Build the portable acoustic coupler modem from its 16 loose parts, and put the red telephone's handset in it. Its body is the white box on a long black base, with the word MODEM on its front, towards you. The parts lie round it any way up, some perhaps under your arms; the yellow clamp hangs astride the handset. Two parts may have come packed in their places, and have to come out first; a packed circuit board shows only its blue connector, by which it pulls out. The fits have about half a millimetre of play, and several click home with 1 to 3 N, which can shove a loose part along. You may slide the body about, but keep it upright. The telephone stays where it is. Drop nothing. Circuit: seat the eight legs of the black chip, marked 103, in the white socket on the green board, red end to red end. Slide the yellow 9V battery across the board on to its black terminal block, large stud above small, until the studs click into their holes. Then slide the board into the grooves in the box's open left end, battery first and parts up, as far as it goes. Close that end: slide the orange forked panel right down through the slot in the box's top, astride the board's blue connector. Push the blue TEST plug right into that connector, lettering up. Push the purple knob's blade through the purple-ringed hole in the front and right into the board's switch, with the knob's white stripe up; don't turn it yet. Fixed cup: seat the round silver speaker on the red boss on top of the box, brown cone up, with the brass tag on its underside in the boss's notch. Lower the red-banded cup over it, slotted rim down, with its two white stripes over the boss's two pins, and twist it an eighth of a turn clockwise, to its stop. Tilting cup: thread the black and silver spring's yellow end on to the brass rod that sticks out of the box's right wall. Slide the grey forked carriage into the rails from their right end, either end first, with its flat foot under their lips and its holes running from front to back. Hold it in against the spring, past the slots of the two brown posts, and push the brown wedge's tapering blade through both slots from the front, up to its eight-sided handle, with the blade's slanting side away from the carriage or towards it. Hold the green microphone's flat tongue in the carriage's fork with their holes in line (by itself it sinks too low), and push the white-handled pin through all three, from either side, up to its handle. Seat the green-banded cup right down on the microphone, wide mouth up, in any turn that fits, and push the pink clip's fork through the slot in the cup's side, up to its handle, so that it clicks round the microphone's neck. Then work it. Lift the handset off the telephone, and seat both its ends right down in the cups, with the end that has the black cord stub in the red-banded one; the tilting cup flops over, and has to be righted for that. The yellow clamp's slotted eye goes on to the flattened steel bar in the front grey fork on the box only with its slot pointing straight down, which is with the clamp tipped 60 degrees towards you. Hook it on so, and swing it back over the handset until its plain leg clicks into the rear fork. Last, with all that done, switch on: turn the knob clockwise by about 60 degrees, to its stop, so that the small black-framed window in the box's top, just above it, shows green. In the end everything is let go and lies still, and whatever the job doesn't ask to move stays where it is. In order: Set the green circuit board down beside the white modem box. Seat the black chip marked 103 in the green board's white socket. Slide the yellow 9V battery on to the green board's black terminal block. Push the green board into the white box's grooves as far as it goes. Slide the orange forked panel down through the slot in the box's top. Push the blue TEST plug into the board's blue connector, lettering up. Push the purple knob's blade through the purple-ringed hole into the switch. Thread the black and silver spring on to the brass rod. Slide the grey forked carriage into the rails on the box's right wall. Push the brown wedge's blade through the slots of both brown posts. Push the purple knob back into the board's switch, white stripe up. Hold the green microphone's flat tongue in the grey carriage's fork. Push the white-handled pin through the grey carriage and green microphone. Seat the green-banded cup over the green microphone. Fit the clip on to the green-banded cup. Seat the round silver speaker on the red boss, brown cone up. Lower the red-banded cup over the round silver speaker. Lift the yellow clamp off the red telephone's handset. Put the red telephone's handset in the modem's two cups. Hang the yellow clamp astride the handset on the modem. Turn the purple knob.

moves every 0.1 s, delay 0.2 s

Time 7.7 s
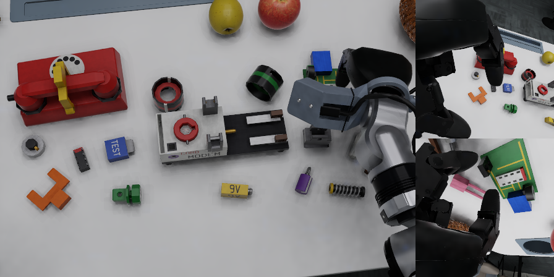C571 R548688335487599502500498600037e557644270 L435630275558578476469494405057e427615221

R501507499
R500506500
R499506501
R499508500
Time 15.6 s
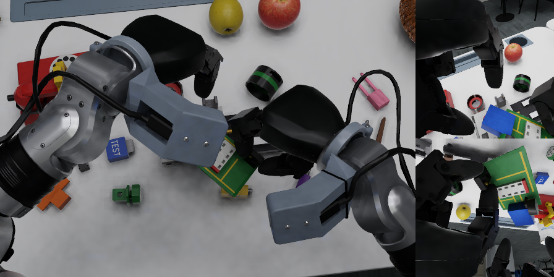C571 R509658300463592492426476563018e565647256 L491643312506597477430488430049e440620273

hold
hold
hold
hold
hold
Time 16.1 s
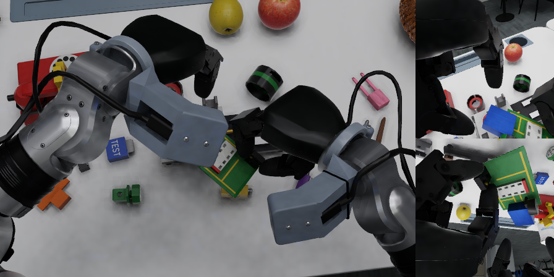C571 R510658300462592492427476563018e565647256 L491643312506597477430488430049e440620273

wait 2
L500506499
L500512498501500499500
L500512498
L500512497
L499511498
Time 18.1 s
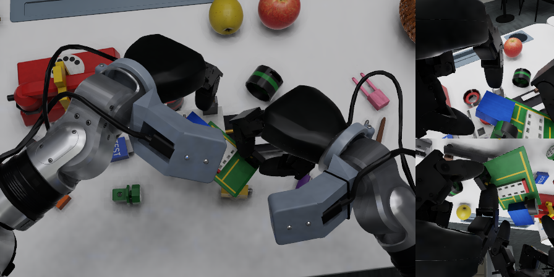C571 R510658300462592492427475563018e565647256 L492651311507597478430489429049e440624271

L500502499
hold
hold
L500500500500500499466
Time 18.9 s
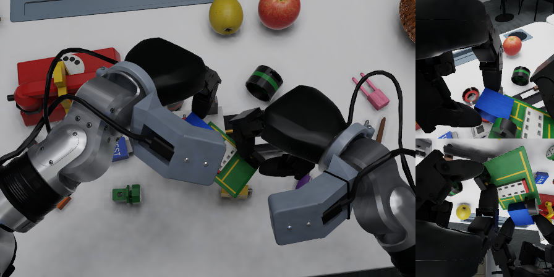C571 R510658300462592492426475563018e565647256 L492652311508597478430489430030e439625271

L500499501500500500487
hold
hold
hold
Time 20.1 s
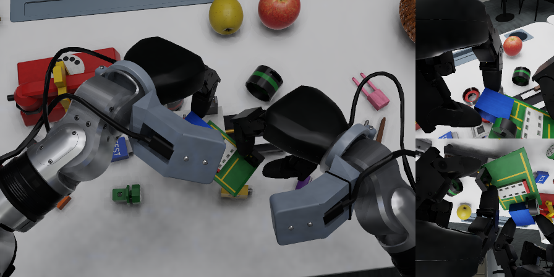C571 R510657300461592492427475563026e565647256 L492652311508597477430489429030e439625270

R504489501498500501505 L498525476500496496490
R503492500498500501505 L500522472501496496490
R504494500497500501505 L503523475503496494490
R504494500496500500505 L503527477503495494490
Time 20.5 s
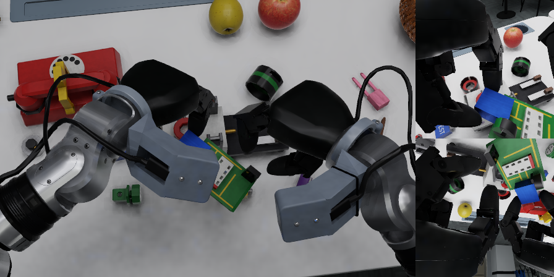C571 R511654300461592490427476564027e566646257 L491660303513596477432492427030e437630264

R504494500495499501505 L502533475502494494490
R506495499495500501500 L502534477502493493490
R508496498495500501500 L503535478502493492490
R509497498495500500500 L504537478502493491490
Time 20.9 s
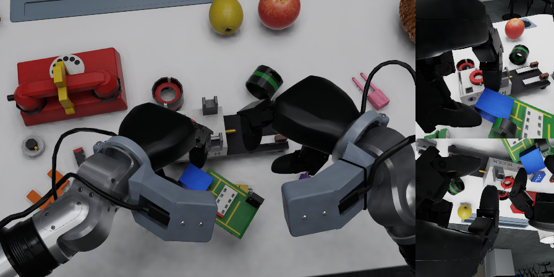C571 R512652299461591485426478564027e566645258 L491670297521596480438497421030e436635256

R511498496495500501500 L503538480502492491490
R512498496495500501500 L503538481502492490490
R512499496495500501500 L503534483501493490490
R508499498497500500500 L503523486501496493490
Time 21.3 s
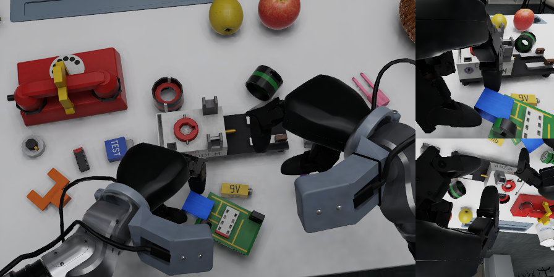C571 R516650298460590480426482565028e568644258 L492684291535593486450506414030e437642247

R512500496496500500500 L504519489500499496490
R515499494496500501500 L505518490499500497490
R515499494496500501500 L505518489498500497490
R513498495497500501500 L504513489
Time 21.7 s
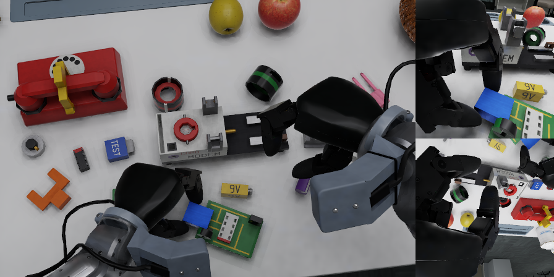C571 R519650296461589476425484565028e570643256 L492690290539591490454510412030e438644244

R511499496497501500500 L504508489
R511499497497501500500 L505505490498502499490
R510499497 L505505489498502499490
R509499497498500501500 L505505489498502499490
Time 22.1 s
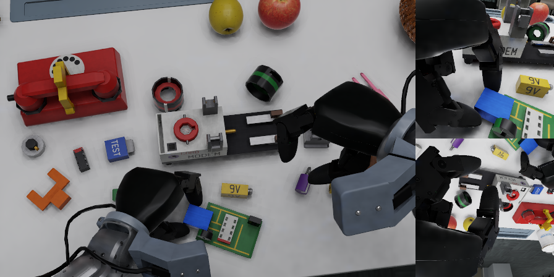C571 R523649295460588474426486565028e572642254 L492692290540591491455511411030e440645243

R509500497 L505504490
R509500497497500501500 L505504490498502499490
R507500499 L505504490498502499490
R505500500 L505504490498502499490
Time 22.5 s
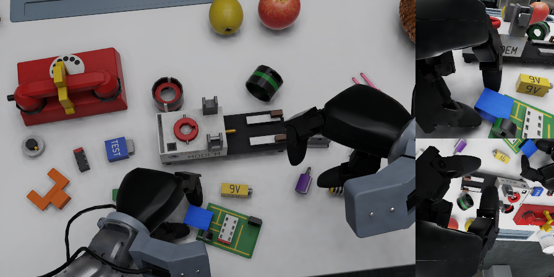C571 R525649293460587472425487565028e573642252 L492693290540591491455511411030e440646243

R503501500 L505504490498502499490
R502501501 L503503492
R502501501 L502502493
R502501501 L501502495
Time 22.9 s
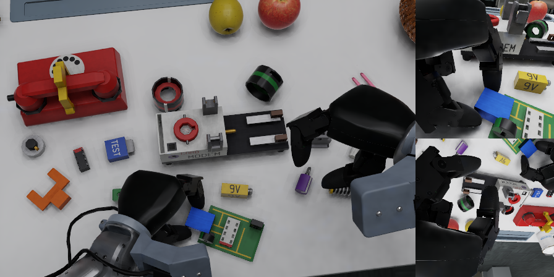C571 R526649293460587471425487565028e573641252 L493693289541591490454511412030e440646243

L501502497
L500501498
L500501498
L499501499
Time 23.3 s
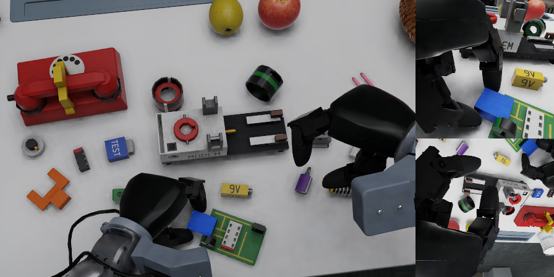C571 R526649293460587471425487565028e573641252 L493693288541590489454511412030e440646243

hold
hold
L499501500500500500526
L500501500500500500526
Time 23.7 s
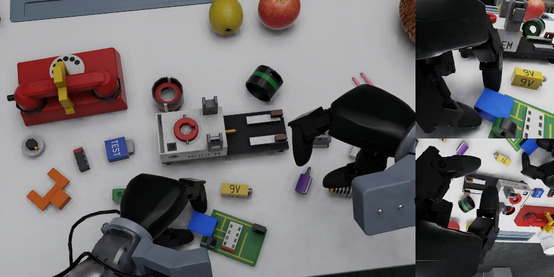C571 R526649294460587471425487565028e573641252 L493693288541590489453511412030e440646243

L500500500500500500520
L500500501500500500514
L497495500500500501511
L496490500500500501509
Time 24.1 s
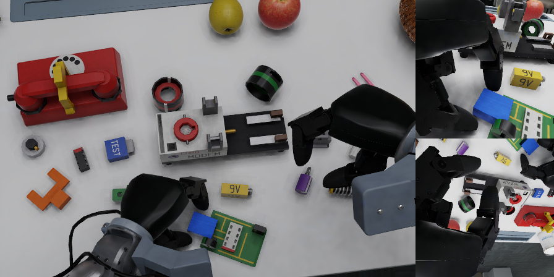C571 R526649294460587471425487565028e573641252 L494693288542590489453511412041e440646243

L495486501500499500508
L498481504502499498507
L499480506502493498506
L498481506501487498506
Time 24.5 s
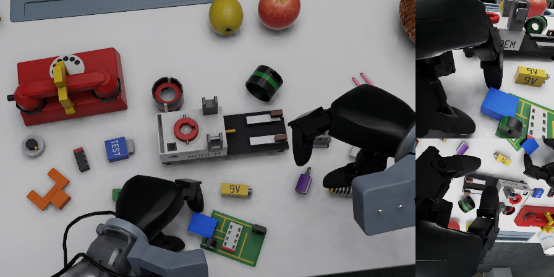C571 R526649294460587471425487565028e573641252 L491690287539591487454507412046e438644241

L488482513500481498505
L478483520500478499505
L469486526500480499505
L466488527501482499505
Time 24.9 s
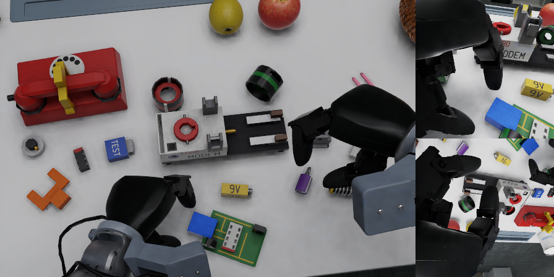C571 R526649294460587471425487565028e573641252 L486687290542591492473504404046e437643239

L464490528501485499505
L476492520502490499505
L476492521502491500505
L473491524502490500505
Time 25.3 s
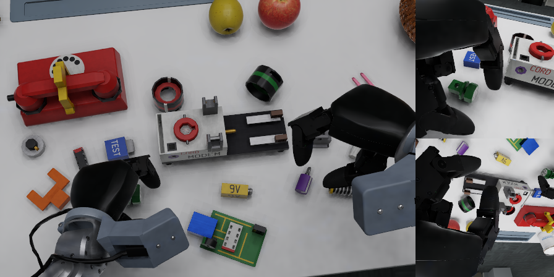C571 R526649294460587471425487565028e573641252 L476686295542591496488501401047e436642238

L464492528501488500500
L474491523503491499500
L473491523503491499500
L470491526503489500500
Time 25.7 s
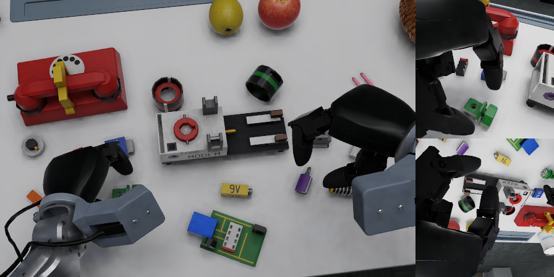C571 R526649294460587471425487565028e573641252 L465685301542591499500499400047e435641240

L465491528502487501500
L473492523502490500500
L477493520502490500500
L480494519503489500500
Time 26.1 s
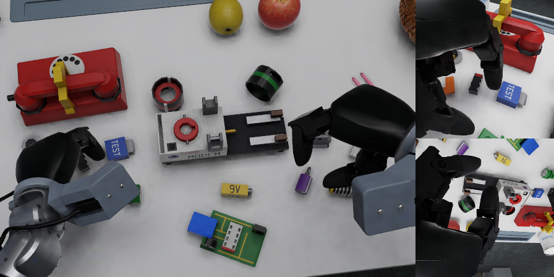C571 R526649294460587471425487565028e573641252 L457685307542591502511497401047e435640242

L481494519503488500500
L483494517503490500500
L485493516503491501500
L490492513503494501500
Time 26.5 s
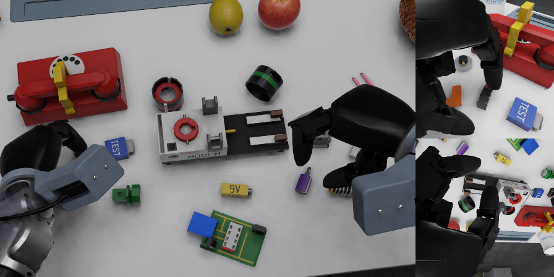C571 R526649294460587471425487565028e573641252 L451686310541591505522495402047e435641244

L494495512503493501500
L496497511503492500500
L496498511503490501500
L494498511503490501500
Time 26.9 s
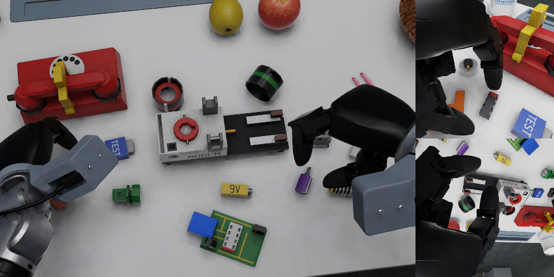C571 R526649294460587471425487565028e573641252 L449687312541591506529494404047e436642245

L494498511503490502500
L495496510504493502500
L496494509504496502500
L496491509505498502500
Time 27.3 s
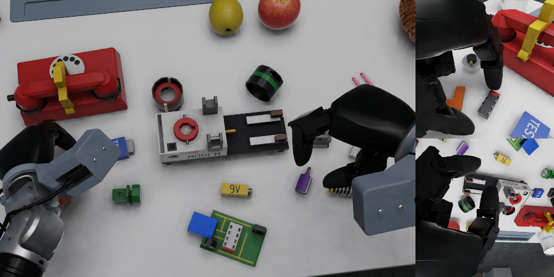C571 R526649294460587471425487565028e573641252 L449690312540591508538492408047e438644246

L497491509505499501500
L497491510505499501500
L498491509505500501500
L498493507504500501500
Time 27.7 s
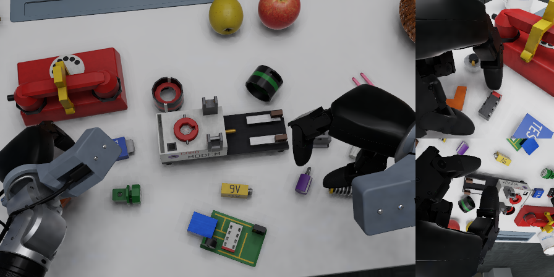C571 R526649294460587471425487565028e573641252 L448689313539591510539493408047e439644246

L499495505
L499497503
L499498501
L500500500
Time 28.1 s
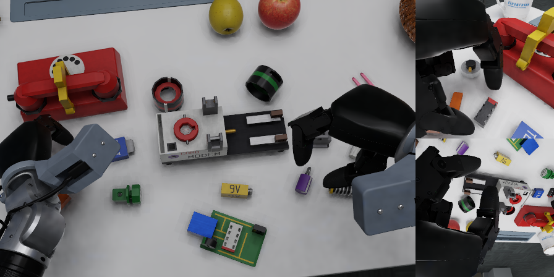C571 R526649294460587471425487565028e573641252 L448688315539591513539496408047e439644247

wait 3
L501505500
L503509500
L503511499
L504510500
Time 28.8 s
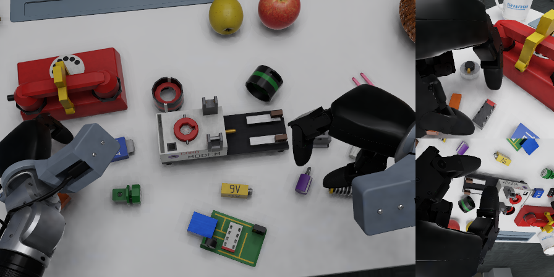C571 R526649294460587471425487565028e573641252 L448689315539591514540497408047e439644247

L503509500
L503509500
L502508500
L503508500
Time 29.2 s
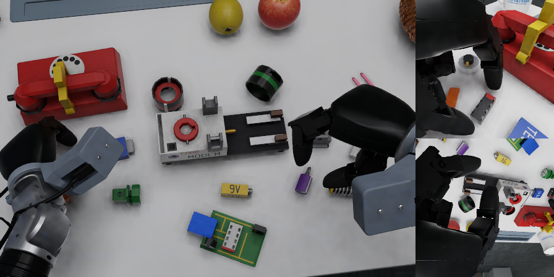C571 R526649294460587471425487565028e573641252 L448692315538591514540497408047e441645247

L502506500
L502503500
L502501500
L502501500
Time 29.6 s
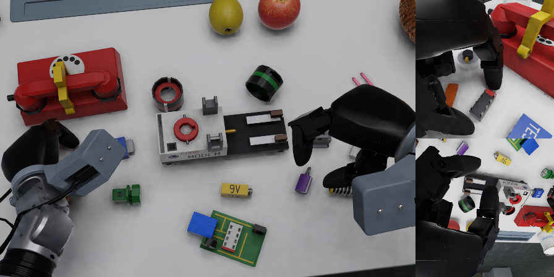C571 R526649294460587471425487565028e573641252 L449693315538591514540497408047e441646248

L502501500
L502501500
L502501500
hold
hold
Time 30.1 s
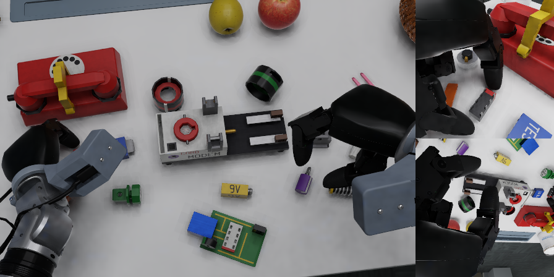C571 R526649294460587471425487565028e573641252 L449693315538591513540497408047e441646248

hold
L500500500500500500471
L500500500500500500471
L500500500500500500478
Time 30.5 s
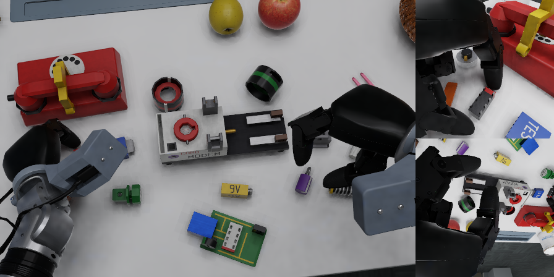C571 R526649294460587471425487565028e573641252 L449694315538591513539497408044e441646248

L500500500500500500488
L500500500500500500488
L500500500500500500488
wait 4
R492502509493501501500 L500496500506502497490
R484505518486502502500 L501493500512504493490
R479508523479503503500 L502490499517505490490
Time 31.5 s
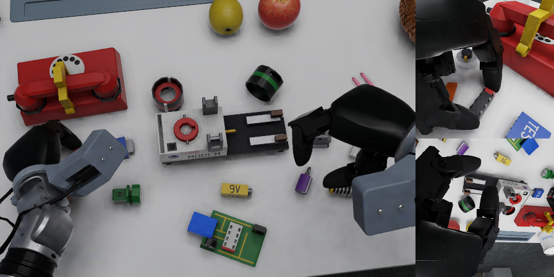C571 R526649294459586470425488566028e572641255 L449693315539591514539498408035e441646247

R480511523476503503500 L502487500519505489490
R481511522476503502500 L506485500519506489490
R481510521477503503500 L509484500519506489490
R482508518477503503500 L515482499519506489490
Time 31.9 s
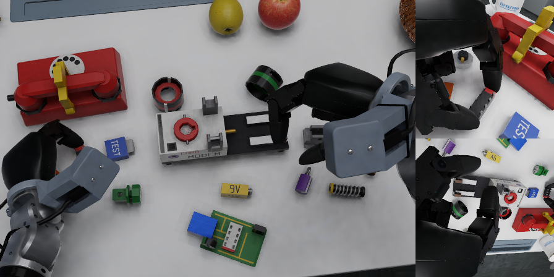C571 R518650303456576452427501569028e566641265 L451690315549582529533514407035e441647243

R483507518477503503500 L519480497518506488490
R485506516477503503500 L524477496518506489490
R485505514478503503500 L528475495518505489490
R487504511479502503500 L532473495518505489490
